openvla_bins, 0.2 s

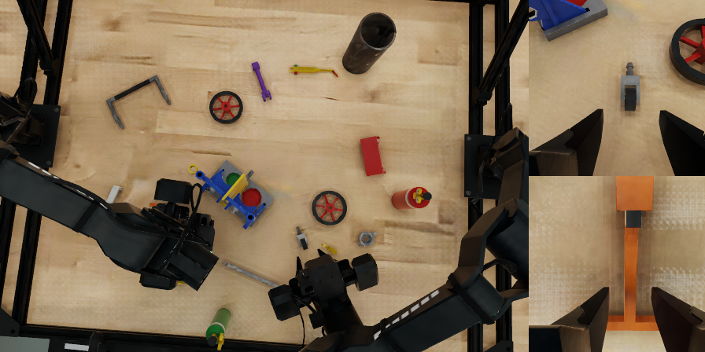R -175 108 728, -4 11 99, -14 98 -12, 28. L 86 155 699, -23 -51 83, 94 -34 6, 37. Camera 756, 0 -12 -99

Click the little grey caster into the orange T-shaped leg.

128 128 131 128 128 128 89 128 128 128 128 128 128 115
